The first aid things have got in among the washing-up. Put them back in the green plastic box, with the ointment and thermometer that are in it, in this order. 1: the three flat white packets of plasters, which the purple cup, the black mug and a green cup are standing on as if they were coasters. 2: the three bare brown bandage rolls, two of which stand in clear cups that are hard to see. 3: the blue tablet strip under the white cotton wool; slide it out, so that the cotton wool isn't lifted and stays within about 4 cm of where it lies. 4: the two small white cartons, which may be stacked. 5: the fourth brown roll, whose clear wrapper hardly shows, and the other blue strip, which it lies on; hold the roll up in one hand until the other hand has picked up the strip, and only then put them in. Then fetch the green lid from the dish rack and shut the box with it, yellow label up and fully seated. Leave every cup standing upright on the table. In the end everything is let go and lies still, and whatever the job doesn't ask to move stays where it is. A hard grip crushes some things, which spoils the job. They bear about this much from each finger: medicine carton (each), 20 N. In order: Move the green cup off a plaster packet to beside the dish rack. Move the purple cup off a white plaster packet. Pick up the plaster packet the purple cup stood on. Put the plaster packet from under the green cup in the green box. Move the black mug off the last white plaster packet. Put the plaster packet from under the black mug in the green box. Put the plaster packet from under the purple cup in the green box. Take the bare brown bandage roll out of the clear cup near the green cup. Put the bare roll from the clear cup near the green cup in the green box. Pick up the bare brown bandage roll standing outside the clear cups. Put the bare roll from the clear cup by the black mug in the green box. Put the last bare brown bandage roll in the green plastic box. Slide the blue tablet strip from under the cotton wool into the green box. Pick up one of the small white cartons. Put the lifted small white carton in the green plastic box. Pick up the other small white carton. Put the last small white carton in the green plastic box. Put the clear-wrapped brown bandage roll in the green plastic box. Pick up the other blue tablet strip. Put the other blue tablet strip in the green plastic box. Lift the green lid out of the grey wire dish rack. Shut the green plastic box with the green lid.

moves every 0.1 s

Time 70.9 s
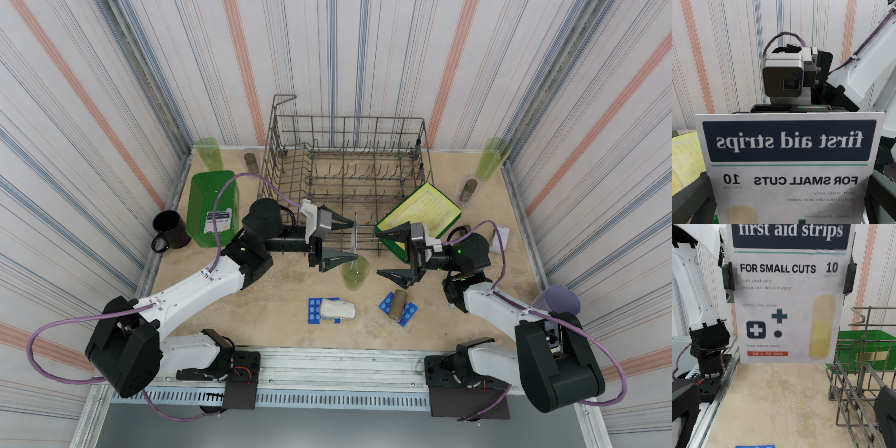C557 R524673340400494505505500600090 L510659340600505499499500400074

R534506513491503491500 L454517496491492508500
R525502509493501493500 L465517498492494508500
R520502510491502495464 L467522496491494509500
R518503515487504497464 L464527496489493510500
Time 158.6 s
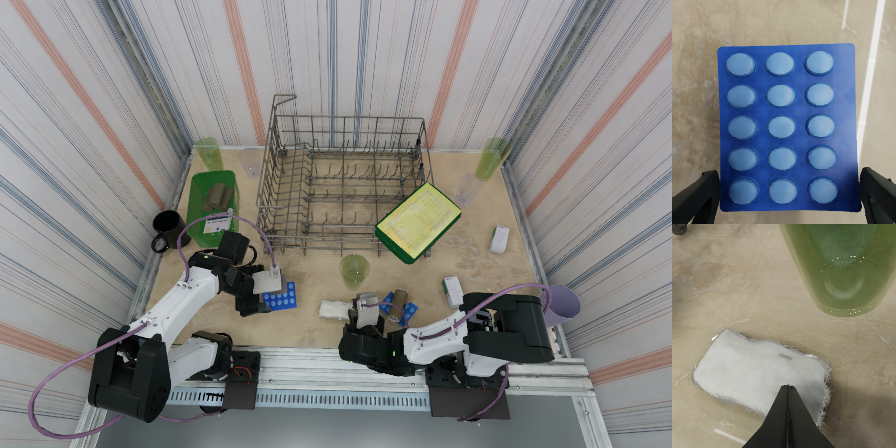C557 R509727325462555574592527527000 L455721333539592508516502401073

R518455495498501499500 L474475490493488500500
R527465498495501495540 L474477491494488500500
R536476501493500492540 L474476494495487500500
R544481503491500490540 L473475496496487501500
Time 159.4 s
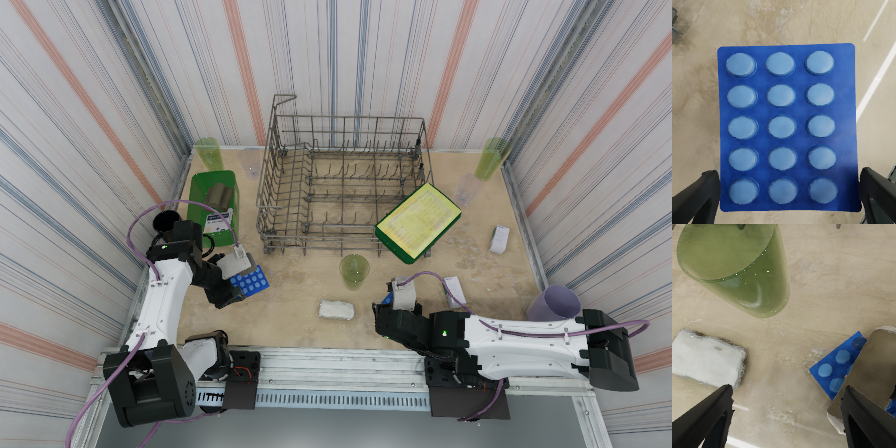C557 R531715325469571564595523520056 L438710336534593516549497413073

R533491499492496491500 L482485496495491502500
R535489500491495491500 L481486498494489502500
R542484504490496492500 L476482502495486502500
R543484504489496492500 L474481508495482502500
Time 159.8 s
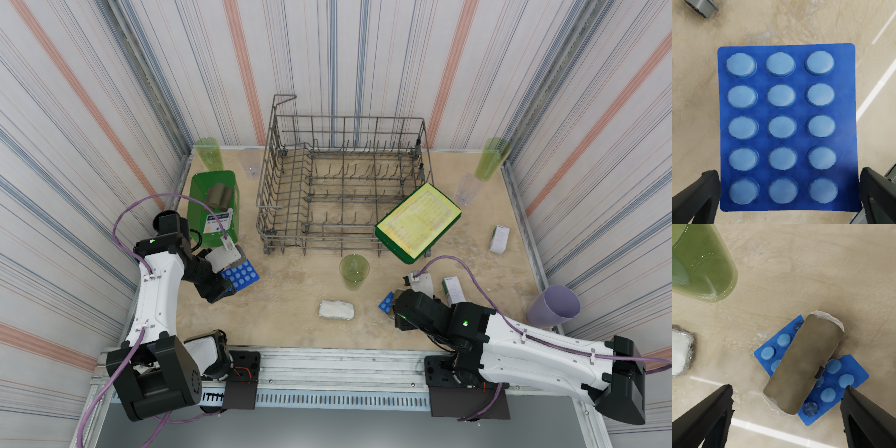C557 R544715326477580555597517516056 L432706339530594518559496420073

R543488500488494491500 L473480511494478502500
R530491497490492493500 L479485507494482502500
R529492496490490494500 L479485512494480502500
R530492497489490495500 L477484518493478502500
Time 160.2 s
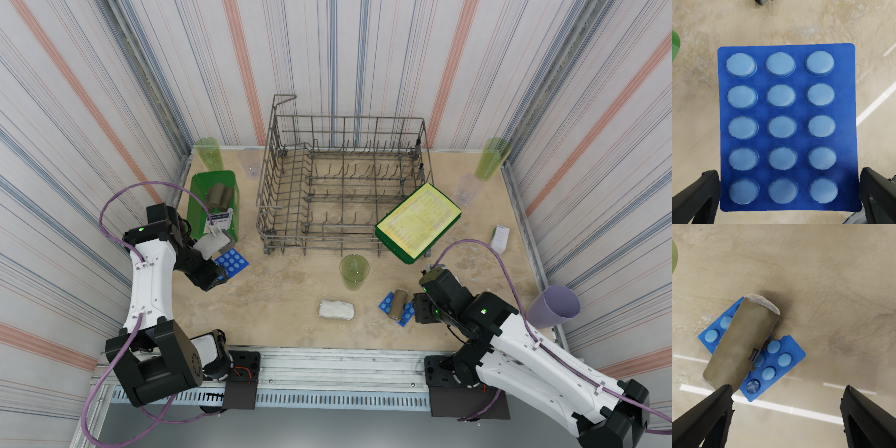C557 R557716326484589544599512512056 L426702344525595519573495432073

R523490500493492497500 L480486516494481502500
R521491500493490496500 L480487521495479502500
R521495500491489496500 L481488525495478503500
R522493503493492496500 L483488526496480503500
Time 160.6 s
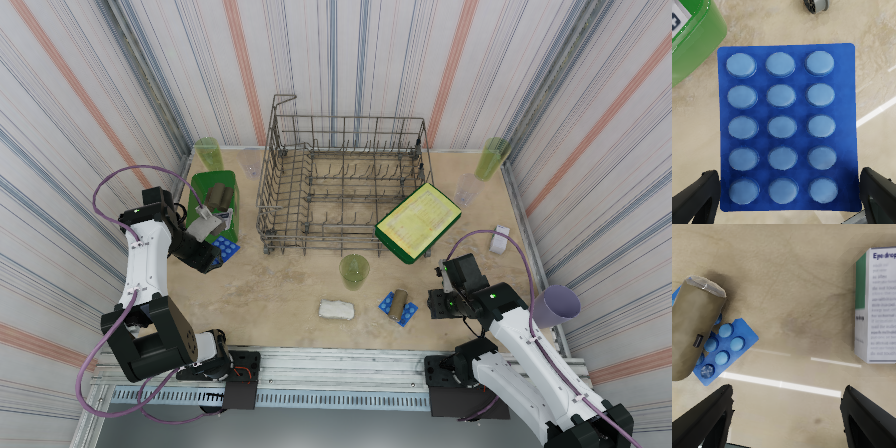C557 R567717327489594532599509509056 L420700353520596518585493447073

R524496507493492495500 L485489531497480503500
R525498509492490495500 L488491535497479504500
R526499512492493495500 L488491536498480504500
R525502516492493494500 L487491539498479504500
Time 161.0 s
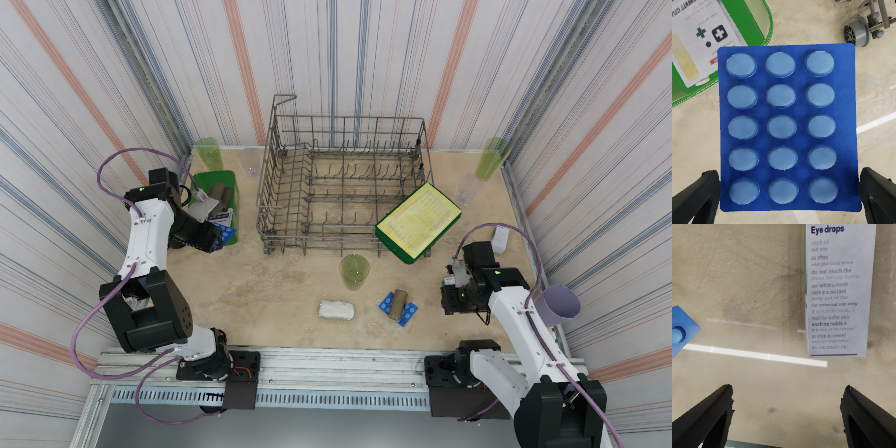C557 R577722327494599515599505509056 L418699363515597517593492463073

R521504521494492494500 L486491541498478504500
R520503524496494495500 L487491540499479504500
R515497523501496496500 L486495539498478505500
R509490520506496497500 L485497534497479505500
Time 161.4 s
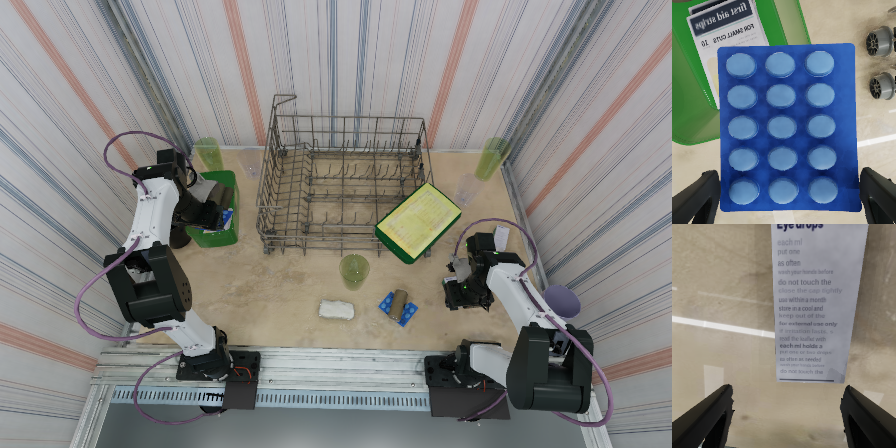C557 R580726329495600504599505513056 L416698376509598517598494482073

R506487516507497497500 L484498532498480505500
R506487513506498497500 L487498519498485504500
R506487513506499497500 L487501512498487503500
R506487512506499497500 L486502511498489503500
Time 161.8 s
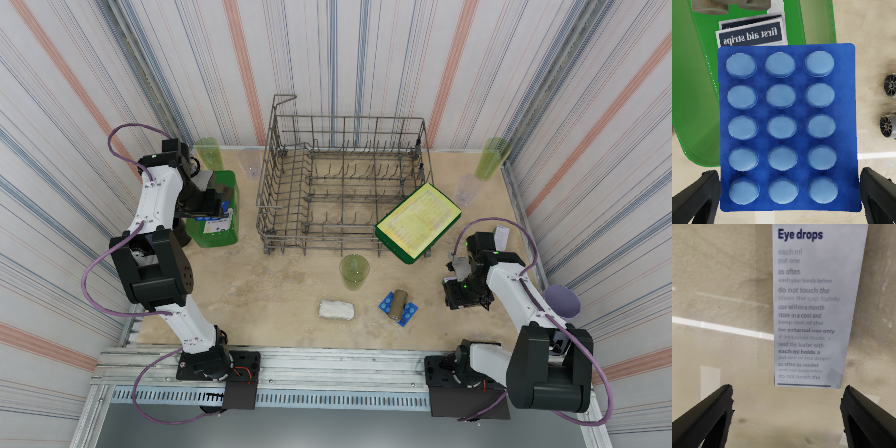C557 R581726330495600505599505514056 L414699383505599516600495496073

R506487512506499497500 L486503512498490503500
R505487512506499497500 L486504511498491504500
R505487512506499497500 L487502509499492504500
R505487512506499498500 L487500509500493504500
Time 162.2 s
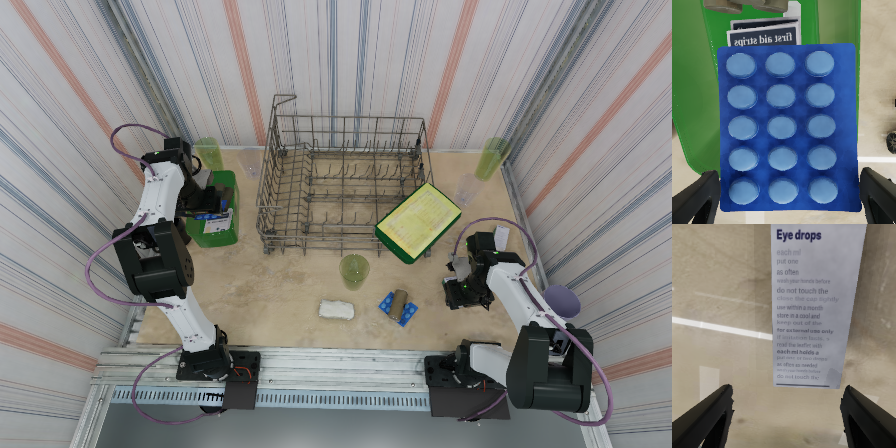C557 R581726330495600505599504515056 L412701385503599514600496504073

R505487512506499498500 L487500510500494503500
R505487512506499498500 L487500511501494503500
R505487512506499498500 L487501510500494503500
R505487512506500498500 L489499508501496504500
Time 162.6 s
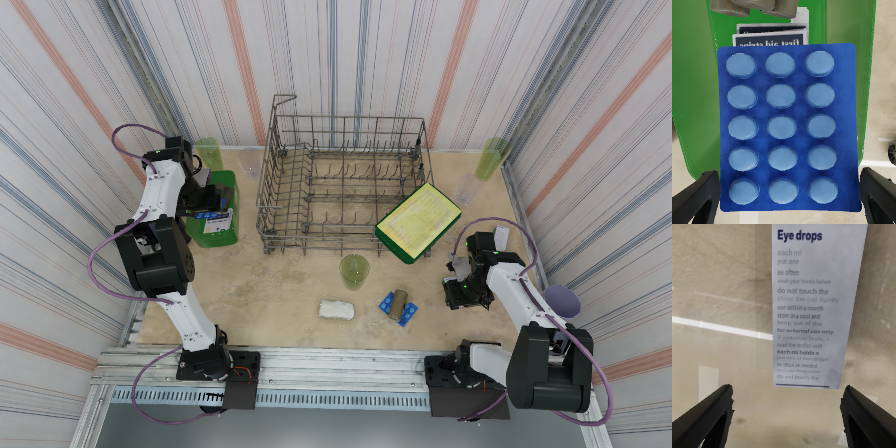C557 R581726330495600505599504515056 L411703387502599513600496508073

R505487512506500498500 L490497507501497504500
R505487512506500498500 L491496505501498503500
R505487512506500498500 L491496504501498503500
R505487512506500498500 L492496504501499503500
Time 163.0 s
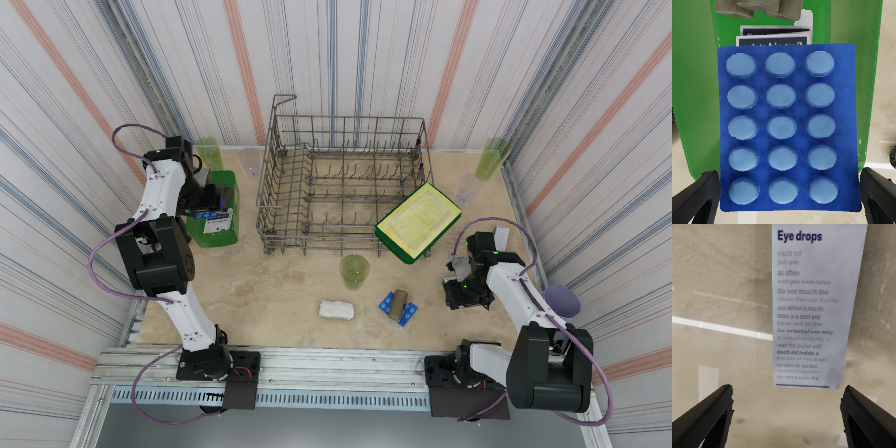C557 R581726330495600505599504515056 L411703387502599513600497509073

R505487511505500498500 L492496504501499503500
R504489510505500498500 L492496504501499503500
R503492505503499498500 L492496504501499503500
R503495502 L492496504501499503500
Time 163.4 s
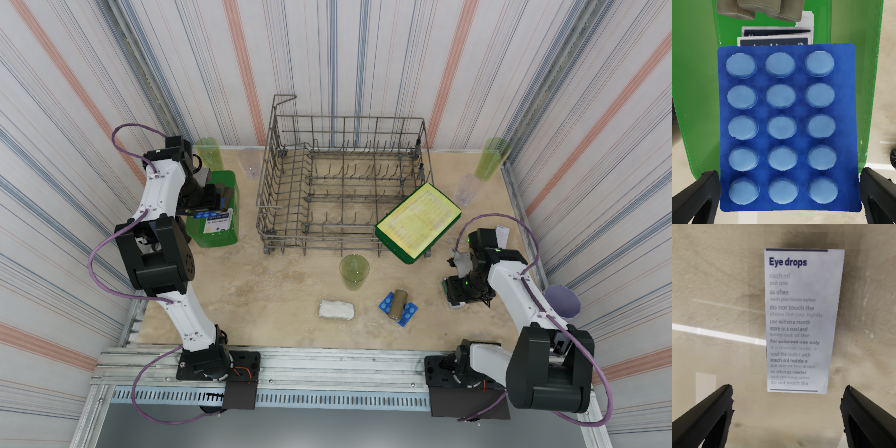C557 R582724333496600508599503515056 L411703388501599513600498509073

R502495502 L493497504
R502495502 L494498502
R502495502 L496500501
R502495502 L496500500
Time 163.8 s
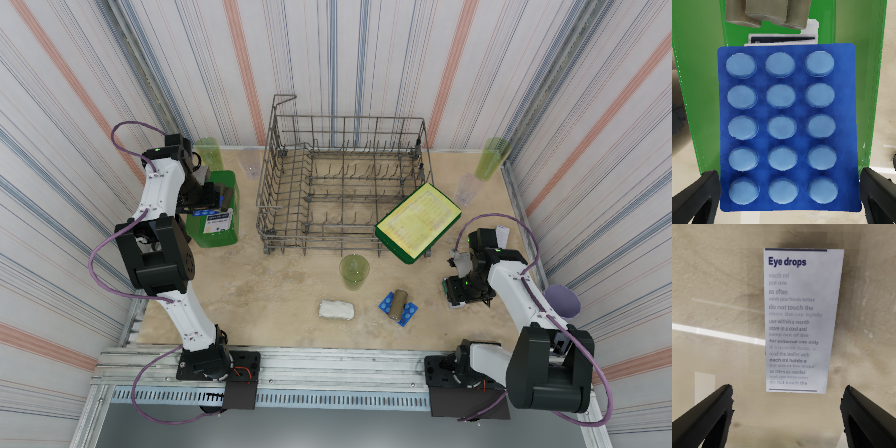C557 R582724333496600508599502516056 L410702389500599514600499509073

R502495502 L497500500
R502495502 L497500499
R501496501 L497501499
R501497500 L497501499
L497500499
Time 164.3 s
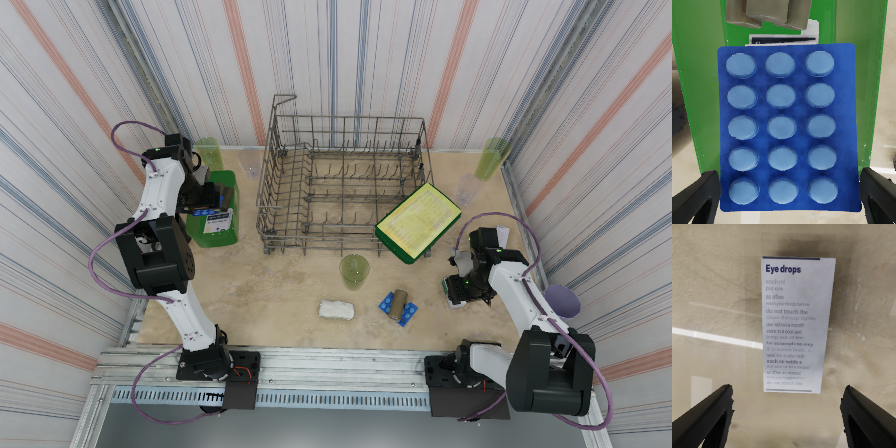C557 R582723333497599510599501516056 L410702389499599514600499509073

L497501499
L497501499
L497500499
L497500499
R500500498 L497500499
R500500498 L497501499
L497500499
L497500499
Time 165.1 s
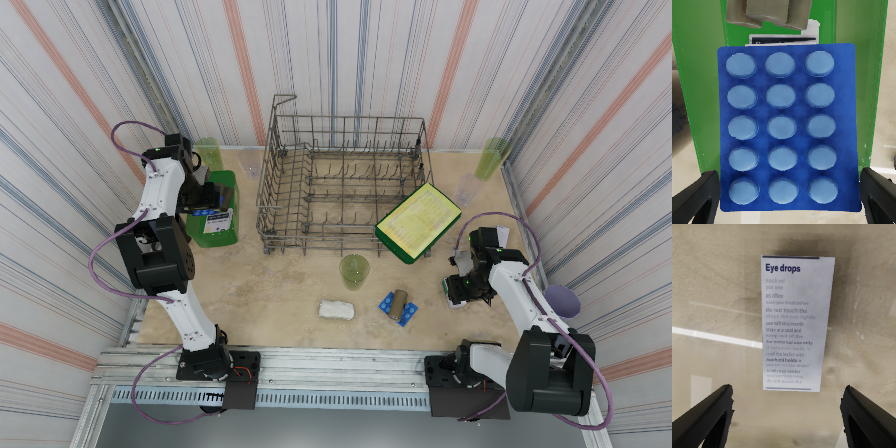C557 R582723333497599510599501516056 L410702389499599514600499509073

L498501499
L497500499
L497500499
L497501499
L498500499
L498501499
L498500499
L498501499
L498501499
L498501499
L498500499
L498501499
L498500499
L498500499
L498501499
L498500499
L498501499
L498501499
L498500499
L498500499
L498500499
L498501499
L498500499
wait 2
L499512498
L498523497
R501507501500502500500 L498535496
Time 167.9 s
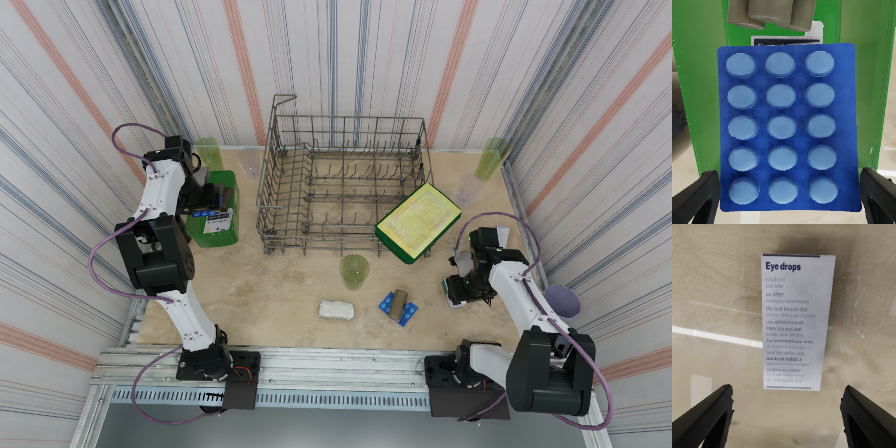C557 R582723333497600509599501516056 L409705389499599514599499510073

R503514503500503500500 L499541495
R503521504 L499540498
R502528504 L499539501
R500528502 L499534501
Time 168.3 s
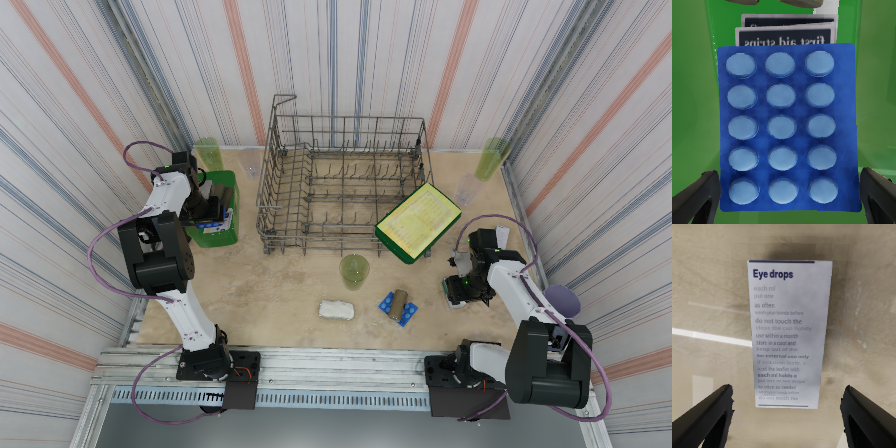C557 R583727334497600509599501515056 L409717387499599513599499510073

R500525503 L499529502
R500518503 L499518501
R500513502 L499511500
R499509501501501500495 L500508498500500500514
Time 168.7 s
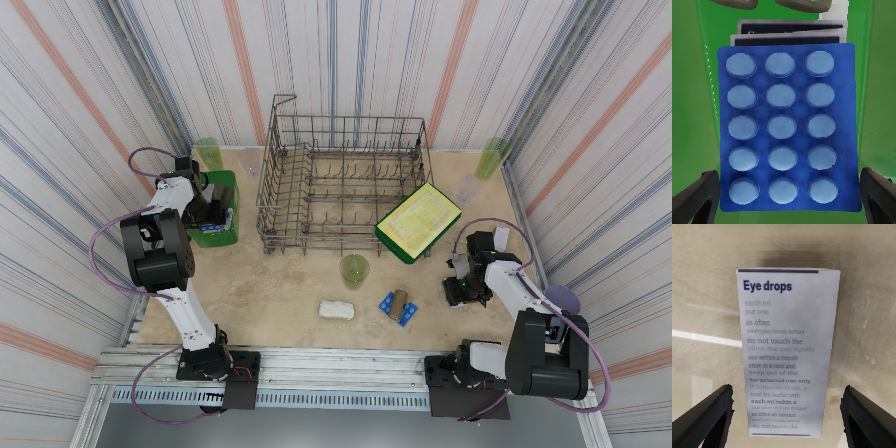C557 R583730335497600509599501515056 L409721388499599515599499510075

R499509498500501500495 L501508495499500500508
R499509496499501500495 L501508494
R499509495498501500495 L501508493
R499509495498501500495 L502508493
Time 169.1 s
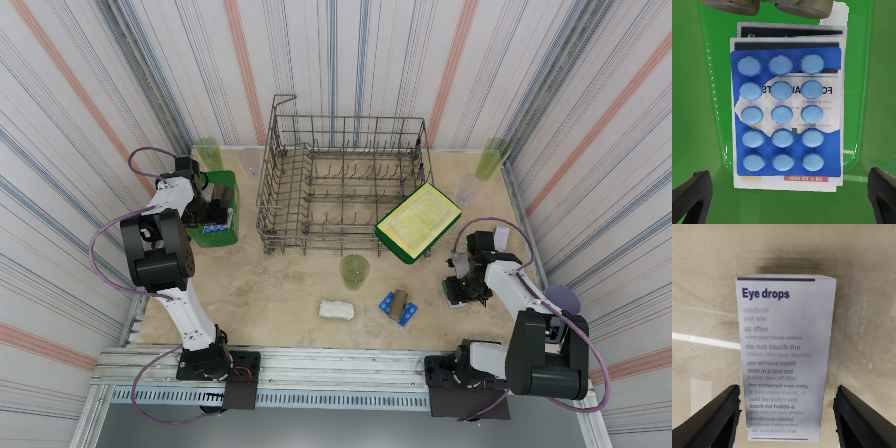C557 R583730336498599510599501515048 L409721389499599516599500510081

R499509495498501500495 L502508493
R499509495498501500495 L502508493
R499509495499501500495 L502508493
R499509495499501501495 L502508493
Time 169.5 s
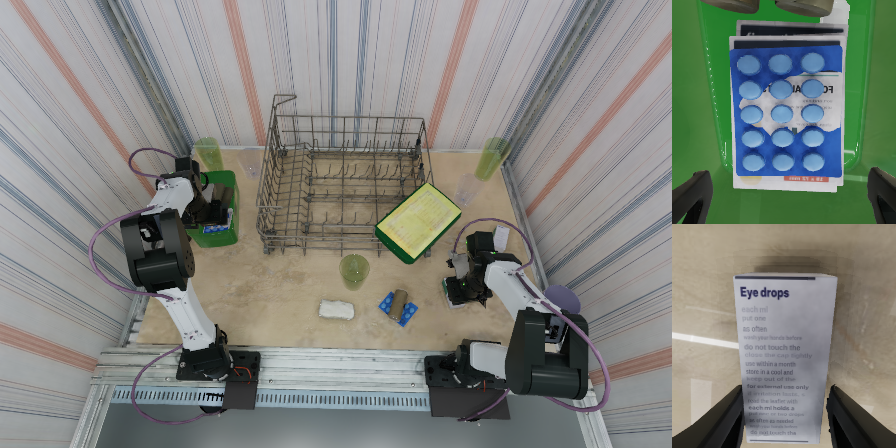C557 R583731335498599510599501515041 L409721388499599515599500510081

R499507496499501501495 L502506494
R499505498499501501495 L501503496
R499505498499501501495 L501502497
R499505498 L501502497
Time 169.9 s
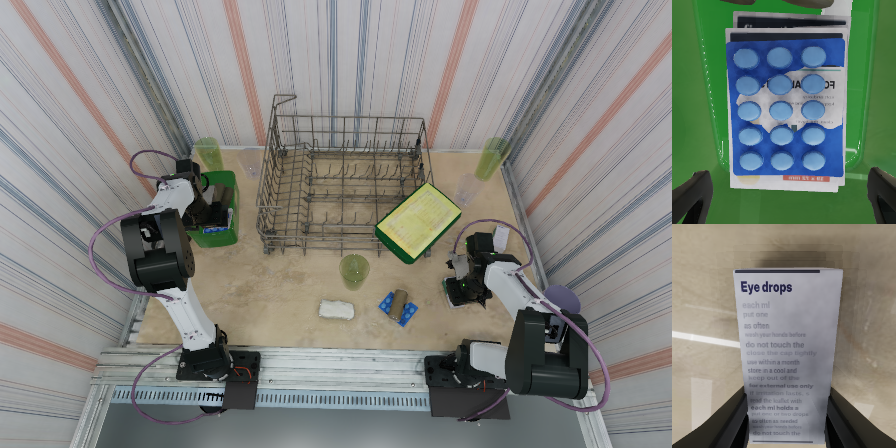C557 R583731335498600509599501515036 L409722388499599515599500510081

R499505498 L501501497
R499505498 L501501497
R499505498 L501501497
R499505498 L501501497
R499505498 L501486497
R499505498 L501472497
R499505498 L502457497
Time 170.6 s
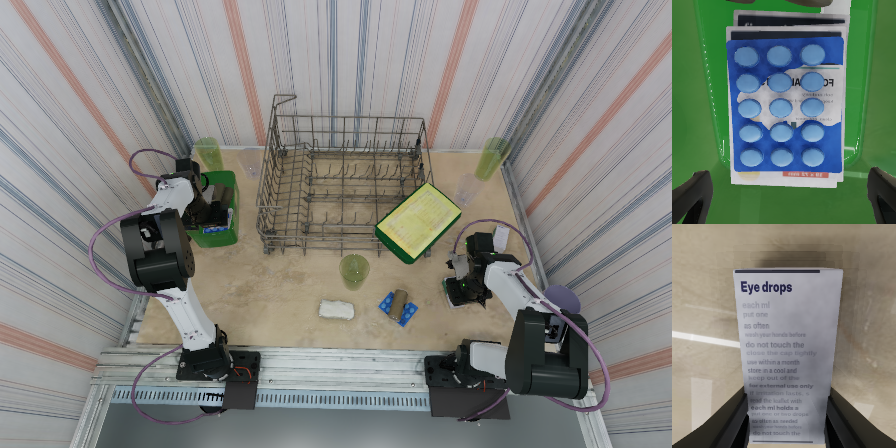C557 R583731335498600509599501515036 L409720388499599514599500510081

R499505498 L502445497
R499505498 L504441494
R499505498 L505450491
R499505498 L513452482504504497500
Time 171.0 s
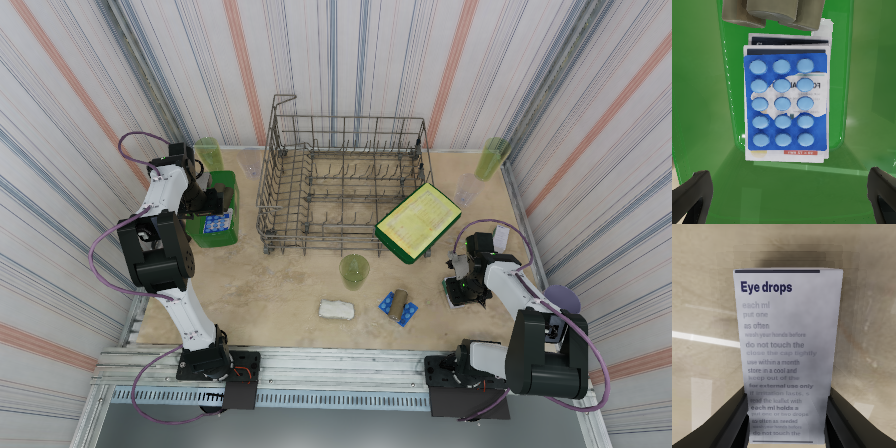C557 R583731335498600509599501515036 L409709389499599514599500510081

R499505498 L520453475508509494500
R499505498 L520459477508509494500
R499505498 L527464473511513491476
R499505498 L532472471512515489476
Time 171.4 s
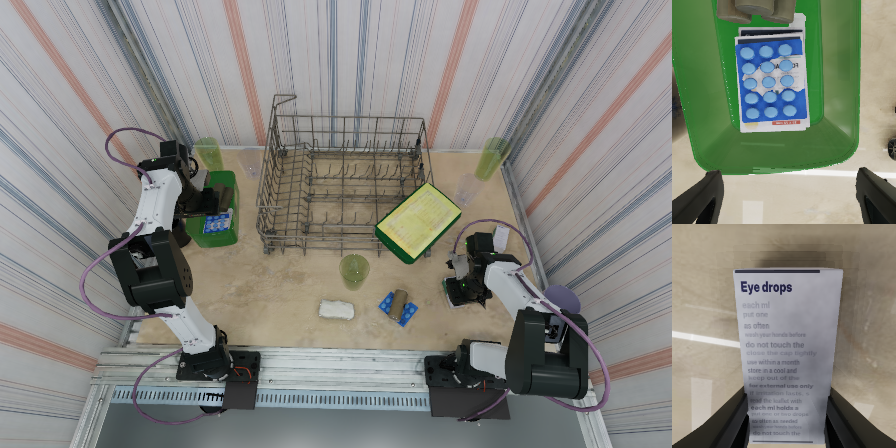C557 R583731335498600509599501515036 L413700382504598521600496504063

R499505498 L530478474511514489488
R499505498 L532472477514516489500
R499505498 L534470479517518488500
R499505498 L531474481515516489500
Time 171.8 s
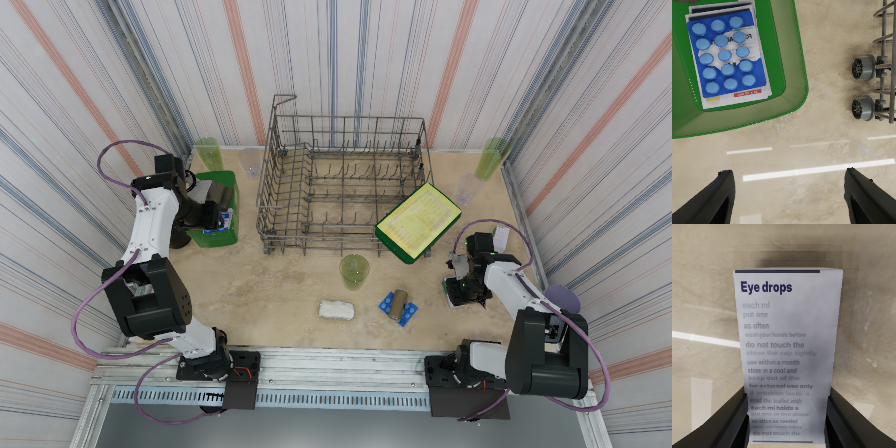C557 R583731335498600509599501515036 L420696372515595527599486491057

R499493496 L533471481517517488500
R500481495 L536470481519518488500
R500477496 L533475482517516489500
R498464497502501502500 L535471482518517488500
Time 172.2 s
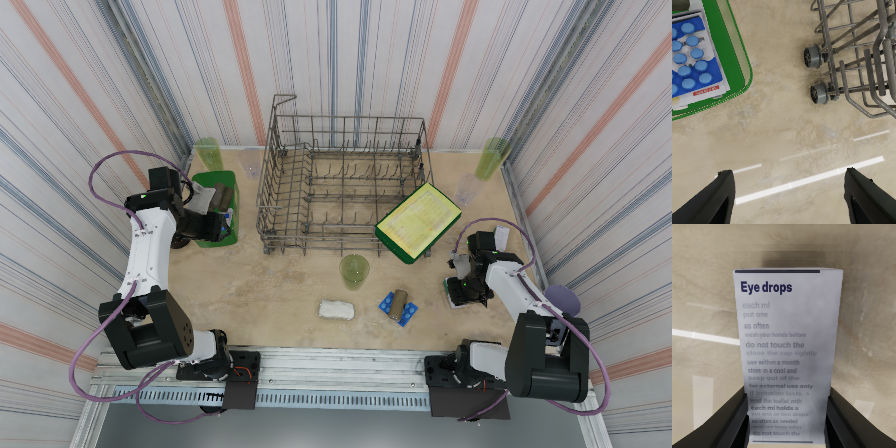C557 R583729334498600509599501514036 L427691365528590534595479478057

R496455497504501503500 L537470482519518488500
R496458495503500503500 L533473483517516489500
R492460494507501508500 L537471481518517488500
R488462493510500513500 L540469481519519487500
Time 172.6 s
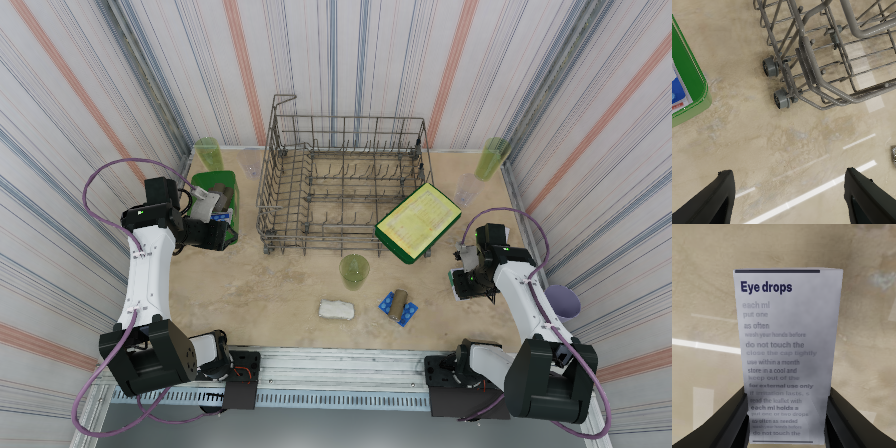C557 R583718335496599516599502512036 L434686360540582541590475464057

R487468494509500512500 L536474483516517488500
R483464498512498514500 L539471482517518487500
R480462500514497516500 L544470480518519486500
R483466500513497514500 L539473482516517488500
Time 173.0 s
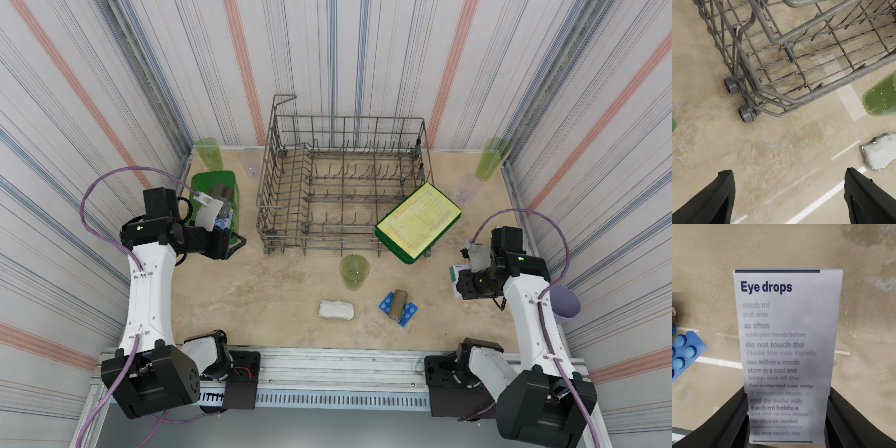C557 R581709334486595527599511509036 L442682355552573544582471451057

R482463502515497514500 L543470483517518488500
R480462503516496515500 L545467484518519487500
R481463503515496514500 L543470485517518488500
R480460503517496515500 L544467485517517487500
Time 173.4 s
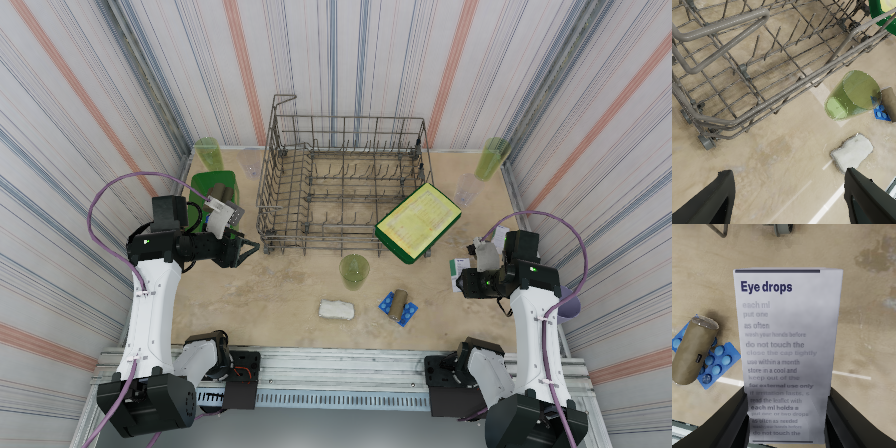C557 R578702334477589538597521510036 L452677350564564543572471437057

R479458503518496515500 L546465487518517486500
R481460502517496514500 L543467488516516486500
R480458503518495514500 L543465489516516486500
R479456503519495515500 L544462490517516485500
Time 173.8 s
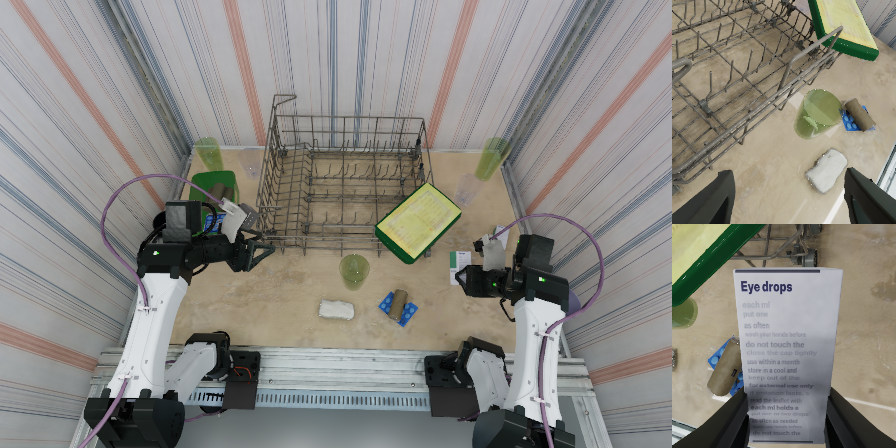C557 R575694335468580550594531512036 L464672347575553540560472425057

R480459503518495514500 L541464491516515486500
R479457502519495514500 L542462491517515486500
R478456502520495515500 L543459492518515485500
R479458502519496514500 L541461491517515486500
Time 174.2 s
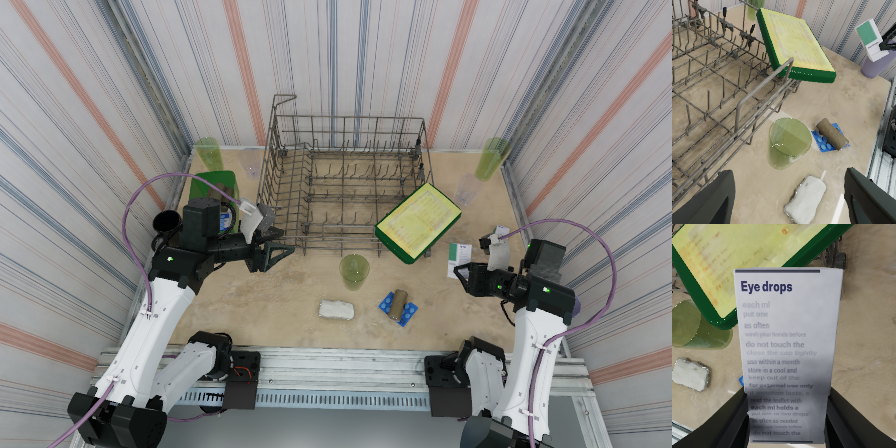C557 R572686336459568561590539517036 L476667345585542533546475415057

R478457502520496515500 L540460492518515486500
R477456503521497515500 L540458492519514486500
R479458504521497514500 L537461493518514487500
R478461505522497515500 L539465494518514486500
